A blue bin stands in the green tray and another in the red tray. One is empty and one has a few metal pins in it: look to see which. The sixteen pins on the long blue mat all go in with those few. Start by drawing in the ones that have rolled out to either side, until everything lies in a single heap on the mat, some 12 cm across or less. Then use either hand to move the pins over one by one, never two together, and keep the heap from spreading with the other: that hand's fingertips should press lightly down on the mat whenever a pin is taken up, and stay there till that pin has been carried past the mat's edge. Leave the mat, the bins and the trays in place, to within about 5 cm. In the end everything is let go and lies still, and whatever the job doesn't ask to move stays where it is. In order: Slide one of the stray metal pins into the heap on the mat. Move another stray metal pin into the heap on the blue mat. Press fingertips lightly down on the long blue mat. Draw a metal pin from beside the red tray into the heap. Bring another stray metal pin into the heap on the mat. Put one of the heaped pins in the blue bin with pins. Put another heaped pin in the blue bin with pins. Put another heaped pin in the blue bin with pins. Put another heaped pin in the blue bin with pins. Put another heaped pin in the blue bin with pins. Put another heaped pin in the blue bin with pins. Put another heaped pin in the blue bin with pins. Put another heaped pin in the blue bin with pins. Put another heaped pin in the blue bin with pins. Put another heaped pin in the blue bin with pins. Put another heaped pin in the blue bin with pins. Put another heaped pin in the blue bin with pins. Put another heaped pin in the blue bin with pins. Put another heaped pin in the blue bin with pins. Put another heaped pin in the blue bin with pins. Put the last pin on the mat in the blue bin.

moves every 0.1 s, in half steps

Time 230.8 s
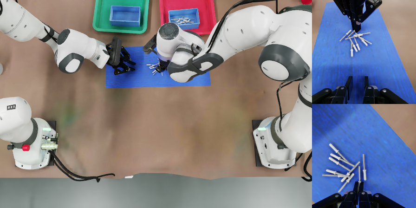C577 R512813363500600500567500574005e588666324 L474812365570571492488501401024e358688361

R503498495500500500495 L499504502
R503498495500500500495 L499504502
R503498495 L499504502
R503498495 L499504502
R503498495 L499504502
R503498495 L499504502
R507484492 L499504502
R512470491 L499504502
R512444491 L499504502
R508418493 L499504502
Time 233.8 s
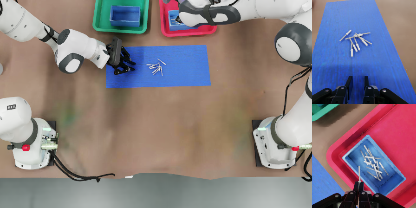C577 R534790413501600504558496581005e602665333 L474812365570571492488501401024e358688361

R513540580492490502495 L499504502
R509536567492490502495 L499504502
R503542548492490502495 L499504502
R497542530493492501495 L499504502
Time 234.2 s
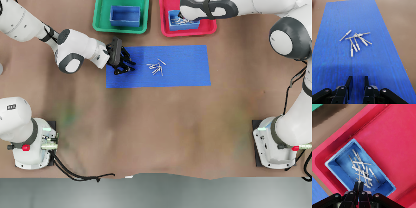C577 R536796420501600502556498583005e601670338 L474812365570571492488501401024e358688361

R496542520495492502495 L499504502
R494538519495492502495 L499504502
R493532521497492501495 L499504502
R494526524499492502495 L499504502
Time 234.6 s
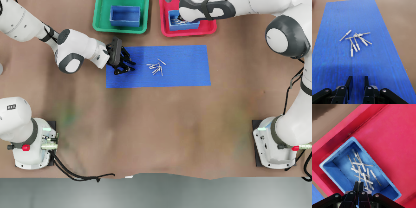C577 R536802420501600500556499583005e600673341 L474812365570571492488501401024e358688361

R494518524499492502495 L499504502
R495516522499492502495 L499504502
R495518522499494502495 L499504502
R495520522501494503495 L499504502
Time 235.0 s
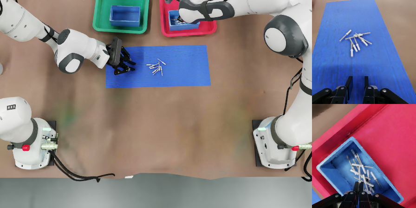C577 R536804420501600500555499583005e600675342 L474812365570571492488501401024e358688361

R495520522501494503495 L499504502
R496516520499494502495 L499504502
R496510520499494502495 L499504502
R496504520499494502495 L499504502
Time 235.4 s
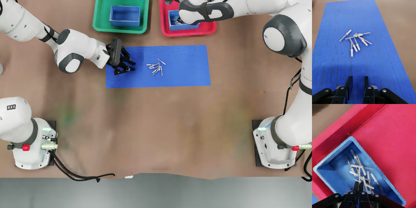C577 R536806420501600500555499583005e600676342 L474812365570571492488501401024e358688361

R496502520499494502495 L499504502
R496502520499494502495 L499504502
R496502520499494502495 L499504502
R496502520499494502495 L499504502
R496502520499494502495 L499504502
R498504517 L499504502
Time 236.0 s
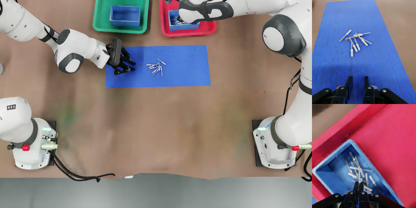C577 R536806421500600501554499584005e600676343 L474812365570571492488501401024e358688361

R499504511 L499504502
R500502504 L499504502
L499504502
L499504502
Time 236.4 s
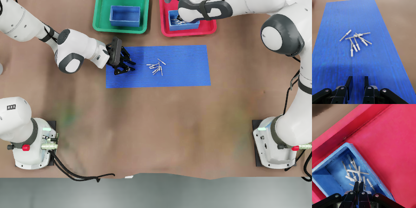C577 R535807423500600501553499585005e599677344 L474812365570571492488501401024e358688361

R502498496 L499504502
R503498495 L499504502
R503498495 L499504502
R503498495 L499504502
R503498495 L499504502
R503498495 L499504502
R503498495 L499504502
R503498495 L499504502
R502498496 L499504502
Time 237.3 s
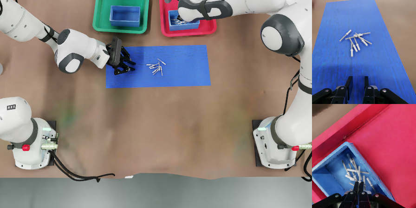C577 R536806423501600500553499585005e599677344 L474812365570571492488501401024e358688361

L499504502
L499504502
R497498496 L499504502
R497498496 L499504502
R497498496499500502514 L499504502
R497498496499500502508 L499504502
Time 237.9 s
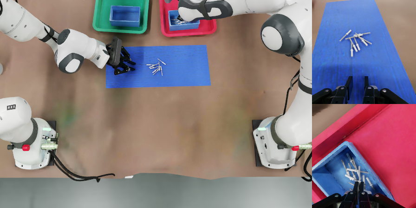C577 R536806423501600500553499585010e599677344 L474812365570571492488501401024e358688361

R497498496499500502507 L499504502
R497498496 L499504502
R497498496 L499504502
R497498496 L499504502
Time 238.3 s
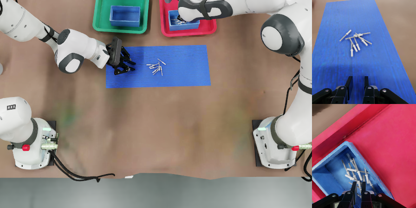C577 R536806423501600500553500585012e599677344 L474812365570571492488501401024e358688361

R497498496 L499504502
L499504502
L499504502
L499504502
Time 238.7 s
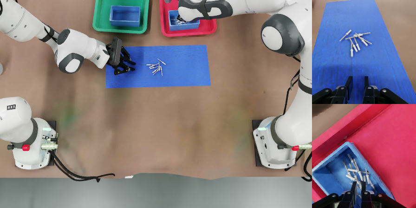C577 R535806423500600500553500585012e600677344 L474812365570571492488501401024e358688361

L499504502
R503484499 L499504502
R504470497 L499504502
R506434494501502498500 L499504502
R508402490501504498500 L499504502
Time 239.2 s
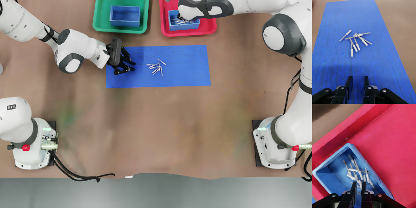C577 R535803423499600500553500585013e600676343 L474812365570571492488501401024e358688361

R497400464 L499504502
R487410440501506498500 L499504502
R482434421499506497500 L499504502
R479466406500508496500 L499504502
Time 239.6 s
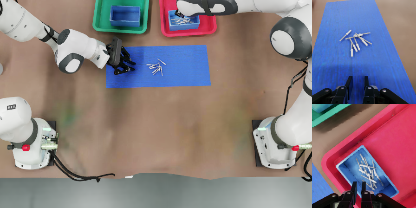C577 R531790417498600500553501585013e602669337 L474812365570571492488501401024e358688361

R478488399500510496500 L499504502
R473500396500512496500 L499504502
R484502422502510496500 L499504502
R481504428505510498500 L499504502
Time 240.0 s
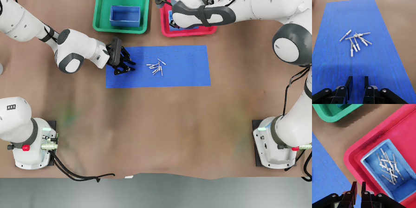C577 R526790404500600498554502584013e600665332 L474812365570571492488501401024e358688361

R478506428505512498500 L499504502
R472510418505512498500 L499504502
R478506433505510498500 L499504502
R475506429506510501500 L499504502
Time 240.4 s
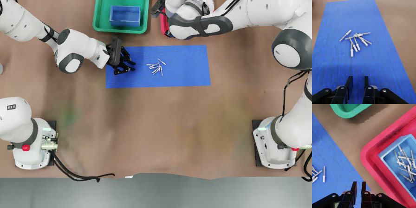C577 R521792394500600497556502583013e598664329 L474812365570571492488501401024e358688361

R475506429506510501500 L499504502
R471508420507512499500 L499504502
R480504437507510499500 L499504502
R476506432507510499500 L499504502
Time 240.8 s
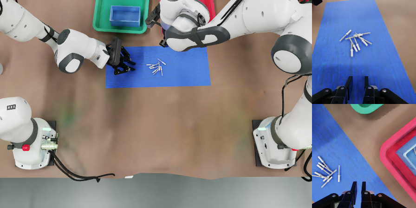C577 R516794383500600497558502581013e596663326 L474812365570571492488501401024e358688361

R476508432507510499500 L499504502
R472512423507510499500 L499504502
R480510441507510499500 L499504502
R487530454507510499500 L499504502
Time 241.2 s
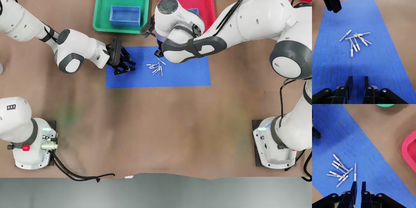C577 R510796373500600497560503580013e594663324 L474812365570571492488501401024e358688361

R494544469507510499500 L499504502
R498556478507510499500 L499504502
R499562490508508498500 L499504502
R498560499508506498500 L499504502
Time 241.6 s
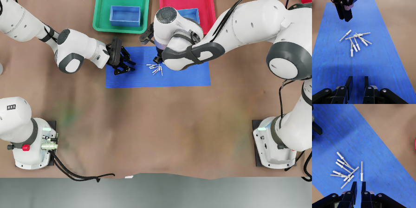C577 R510802368500600497562503579013e592664324 L474812365570571492488501401024e358688361

R500546504507506499500 L499504502
R498540508507504499500 L499504502
R499532511507504499500 L499504502
R499530511509504500500 L499504502
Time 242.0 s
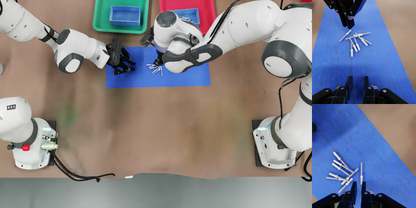C577 R510807368500600496562503578013e590666326 L474812365570571492488501401024e358688361

R497526510509504500500 L499504502
R497524510507504499500 L499504502
R498522508508504498500 L499504502
R498520508508504498500 L499504502
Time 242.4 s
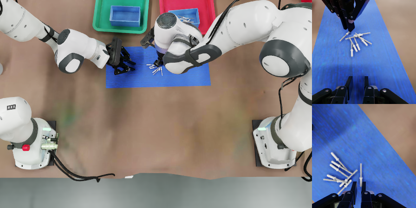C577 R510809368500600497562503578013e590667327 L474812365570571492488501401024e358688361

R497520510507504499500 L499504502
R495518509507504499500 L499504502
R496518511507504499500 L499504502
R496518511507504499500 L499504502
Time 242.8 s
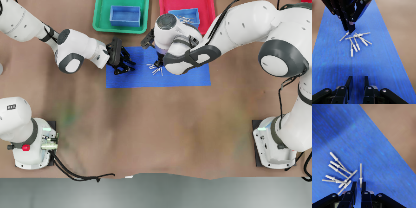C577 R510810368500600497562503578013e589668327 L474812365570571492488501401024e358688361

R496516511507504499500 L499504502
R494514511507504499500 L499504502
R494510511507504499500 L499504502
R494510511509504500500 L499504502
R493510512509504500500 L499504502
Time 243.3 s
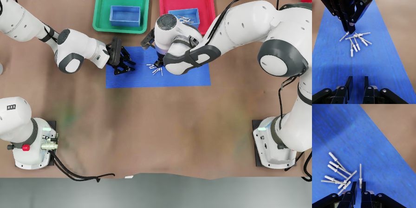C577 R510811368500600497562503578013e589668327 L474812365570571492488501401024e358688361

R494510511507504499500 L499504502
R497510510508504498500 L499504502
R497510510508504498500 L499504502
R497510510508504498500 L499504502
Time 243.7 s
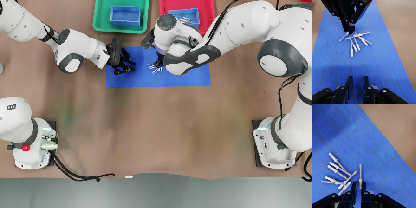C577 R510811368500600497563503578013e589668327 L474812365570571492488501401024e358688361

R497510510507504499500 L499504502
R497508510507502499500 L499504502
R495508509505502498500 L499504502
R496506507 L499504502
